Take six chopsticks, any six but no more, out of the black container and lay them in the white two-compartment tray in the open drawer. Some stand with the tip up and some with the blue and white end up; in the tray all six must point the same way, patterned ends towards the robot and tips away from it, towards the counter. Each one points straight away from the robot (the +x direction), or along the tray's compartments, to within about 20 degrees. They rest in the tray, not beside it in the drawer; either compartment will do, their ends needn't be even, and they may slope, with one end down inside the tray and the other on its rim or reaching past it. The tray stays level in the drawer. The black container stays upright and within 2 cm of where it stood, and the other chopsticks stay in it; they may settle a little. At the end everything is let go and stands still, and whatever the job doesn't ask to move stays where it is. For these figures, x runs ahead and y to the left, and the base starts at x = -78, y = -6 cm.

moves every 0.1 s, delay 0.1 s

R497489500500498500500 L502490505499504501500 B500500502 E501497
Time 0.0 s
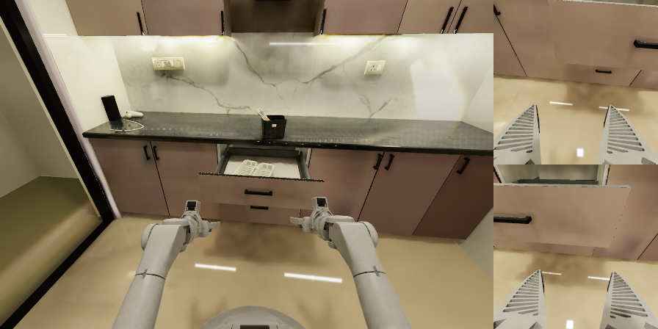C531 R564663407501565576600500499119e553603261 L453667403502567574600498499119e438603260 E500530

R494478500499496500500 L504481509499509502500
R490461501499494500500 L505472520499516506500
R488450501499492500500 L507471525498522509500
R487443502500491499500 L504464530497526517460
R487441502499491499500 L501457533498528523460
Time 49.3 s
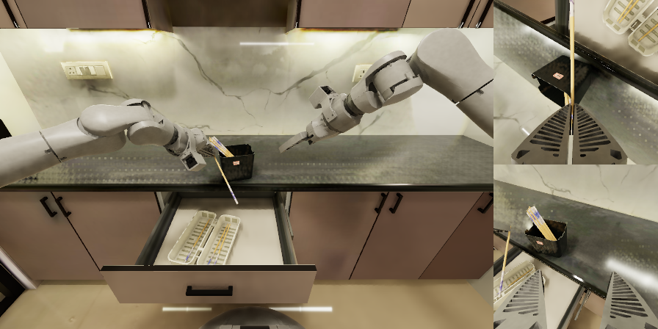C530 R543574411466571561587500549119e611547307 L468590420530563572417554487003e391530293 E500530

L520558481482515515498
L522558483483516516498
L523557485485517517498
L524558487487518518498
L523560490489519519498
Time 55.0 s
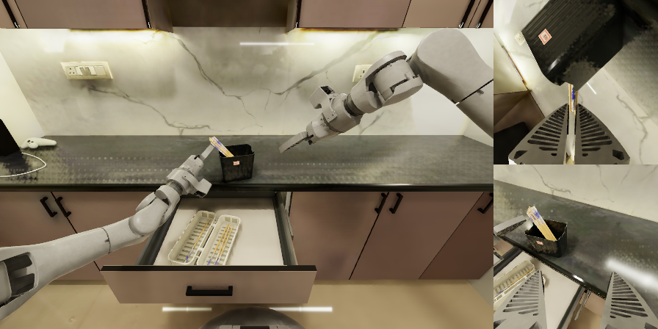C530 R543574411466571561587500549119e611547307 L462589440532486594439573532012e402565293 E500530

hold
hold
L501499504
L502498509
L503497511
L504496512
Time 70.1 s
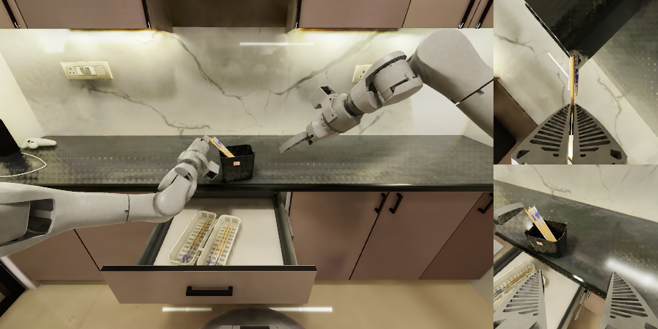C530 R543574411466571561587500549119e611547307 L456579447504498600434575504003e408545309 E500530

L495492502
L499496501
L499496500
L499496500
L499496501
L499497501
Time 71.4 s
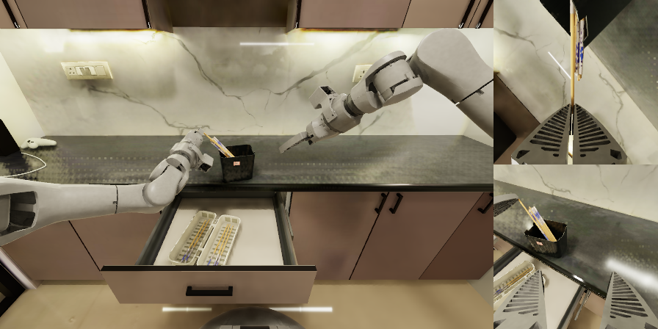C530 R543574411466571561587500549119e611547307 L451572449503498600434575504003e403540307 E500530

L504440498
L513438495500501500498
L524472477488506501498
L528508460477511501498
L525533456473512505498
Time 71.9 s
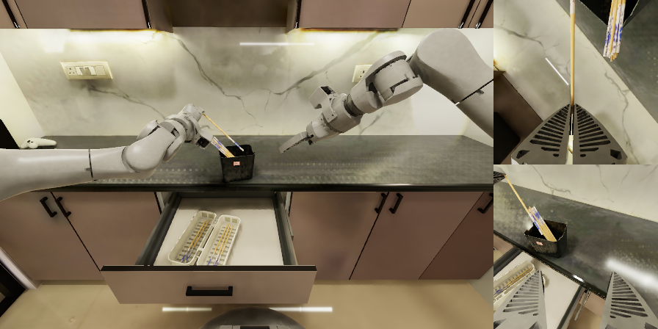C530 R543574411466571561587500549119e611547307 L457555443508512599434575497003e397526302 E500530

L522541459473511508498
L523549463472511511498
L524549466474512513498e507490508
L524552471476513515498e516495520
L525565471476513516498
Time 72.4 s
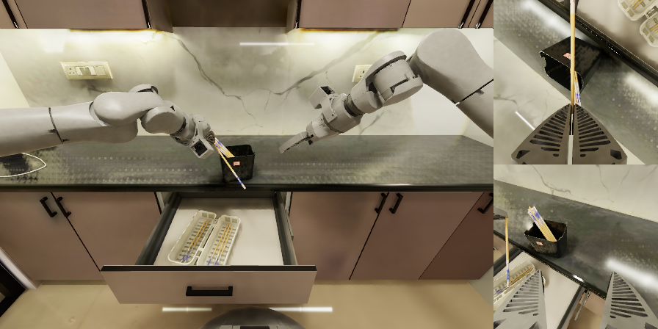C530 R543574411466571561587500549119e611547307 L468579424520560578420556477003e394515297 E500530

L525564474478515518498
L525561478480517518498
L524562481482519518498
L524564482484520517498
L522566484487522516498
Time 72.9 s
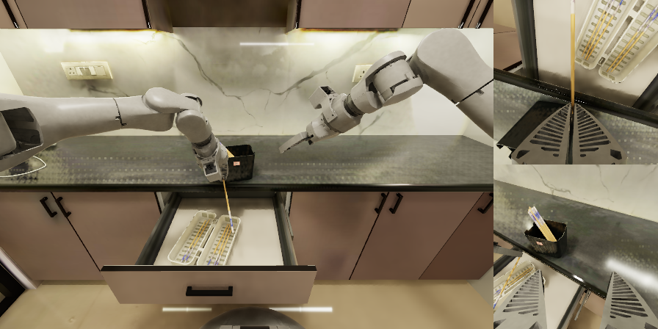C530 R543574411466571561587500549119e611547307 L478613412513588545403520487003e413514314 E500530

L522568486488524514498
L517568489491522511498
L515565492493520508498e558528515
L509553495495513505498
L507542495497507502498
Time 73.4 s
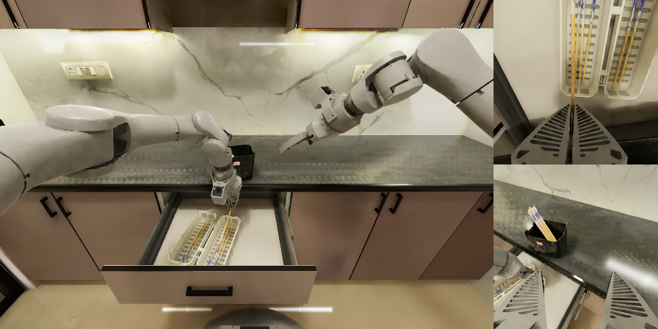C530 R543574411466571561587500549119e611547307 L486644409508596527402502521003e440522326 E500530

L503523498499503501498
L500509498
L499503499
L498503499
L498503499
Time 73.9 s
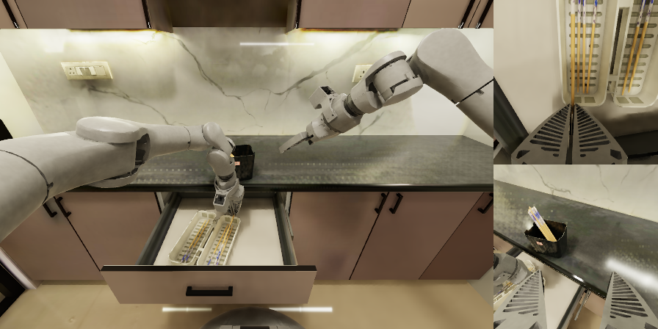C530 R543574411466571561587500549119e611547307 L488652408508597524403502525003e447527327 E500530

L498502499
hold
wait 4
L498507500
L495513499
L497517499500499501498
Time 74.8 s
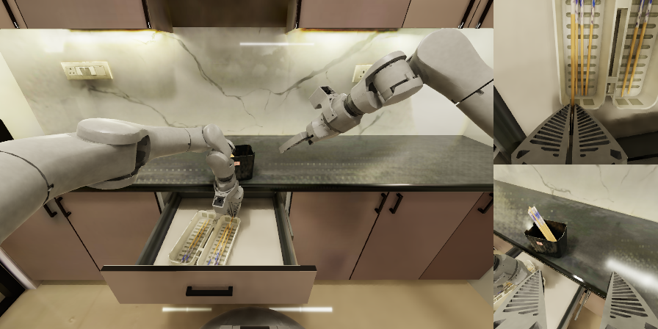C530 R543574411466571561587500549119e611547307 L487654407507597524403501526003e448528327 E500530

L499517500
L502517500
L502517500
L502510500500500499514
L503503500500500499510
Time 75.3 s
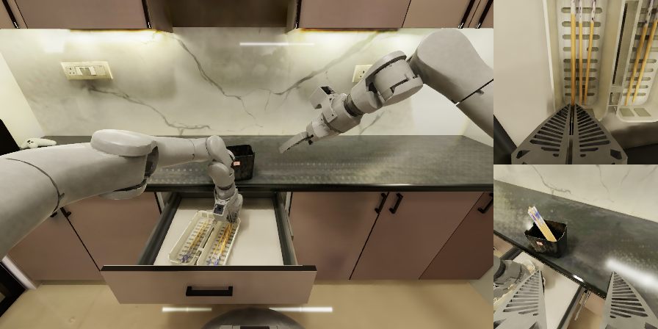C530 R543574411466571561587500549119e611547307 L486662407506597524403500525004e451532327 E500530

L501499501501500500507
hold
hold
L502499501
L502499501
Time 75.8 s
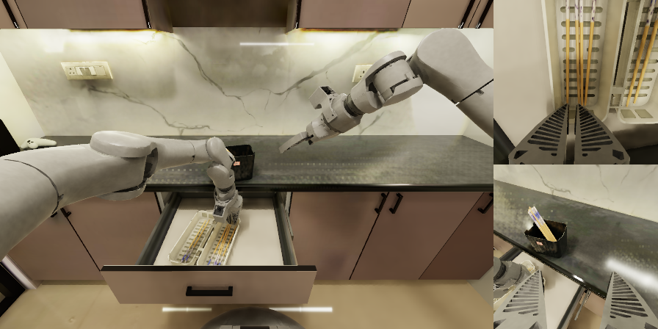C530 R543574411466571561587500549119e611547307 L485663407506597525403499525012e451533327 E500530

L503499500
hold
hold
hold
hold
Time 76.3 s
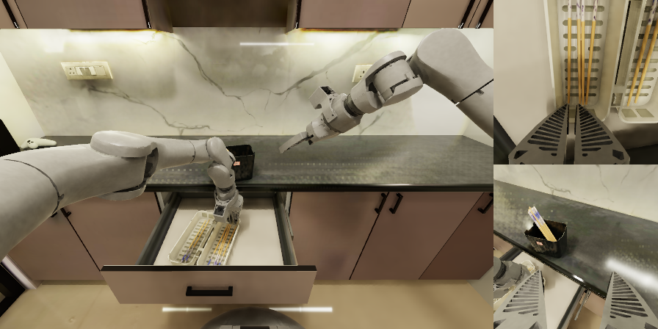C530 R543574411466571561587500549119e611547307 L486663407506597525403500525012e450532327 E500530

L499490497
L498480495
L496466493500500500505
L495458490500500500505
L494454486500500500517
L492452483501500500515
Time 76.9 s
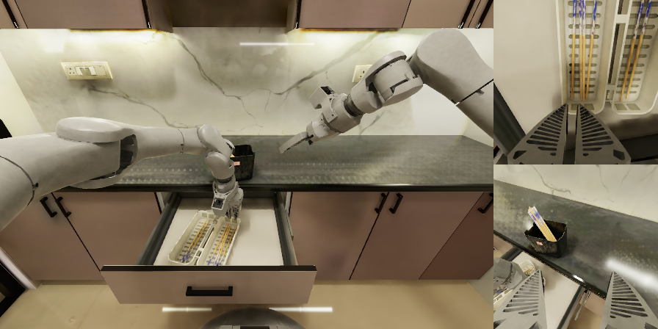C530 R543574411466571561587500549119e611547307 L486649402507597524403501525019e439525326 E500530

L493453483501500500519
L493453484501500500513
L495462489501500500513
L496470493501500500508
L497484497501500500505
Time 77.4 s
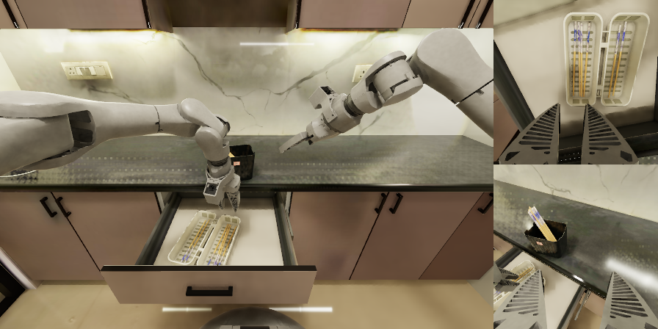C530 R543574411466571561587500549119e611547307 L484629393507597524403501525045e425515322 E500530

L498493501
L498498502
L499498502
L499498502
hold
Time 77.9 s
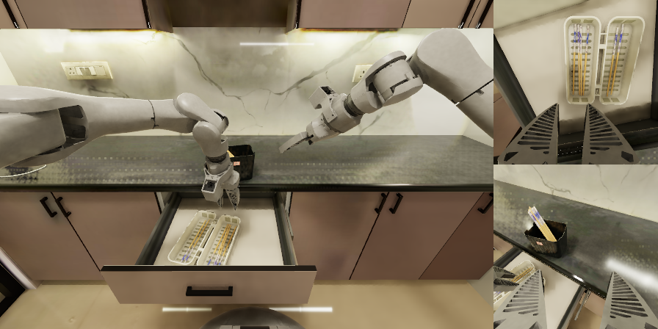C530 R543574411466571561587500549119e611547307 L484627393507597524403501525047e423514321 E500530

hold
hold
hold
hold
hold
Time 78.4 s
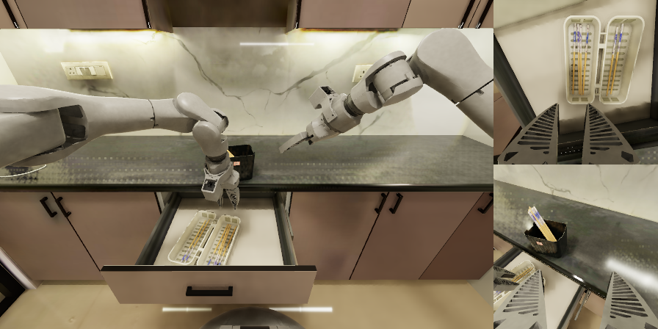C530 R543574411466571561587500549119e611547307 L484626393507597524403501525047e423514321 E500530

hold
hold
hold
hold
hold
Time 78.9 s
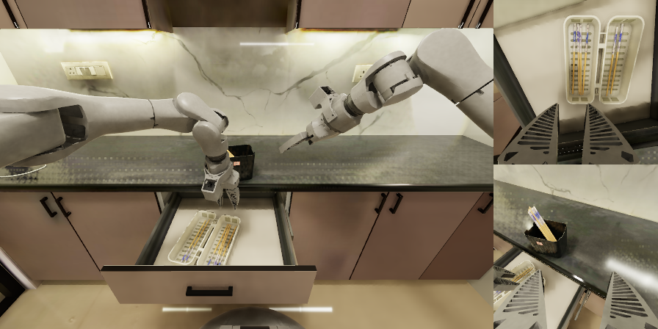C530 R543574411466571561587500549119e611547307 L484626393507597524403501525047e423514321 E500530

hold
hold
hold
hold
hold
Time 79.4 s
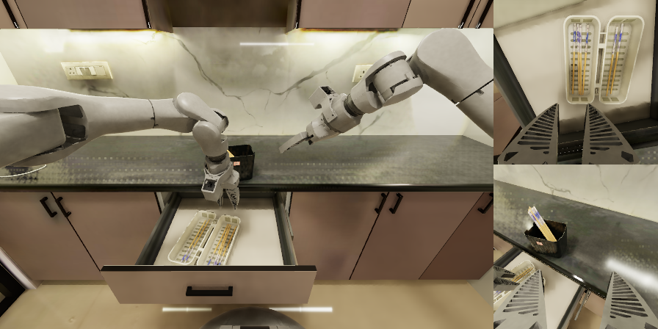C530 R543574411466571561587500549119e611547307 L484626393507597524403501525047e423514321 E500530

done
